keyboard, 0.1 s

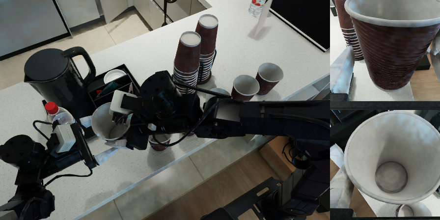R -111 459 227, -84 51 16, 14 -8 99, 81. L -135 485 219, 87 0 49, 49 6 -87, 84. Camera 736, 0 87 50, 100 0 0

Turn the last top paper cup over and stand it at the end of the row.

R> d3 f5 w2 e2 x3 L> a12 s6 q1 z2
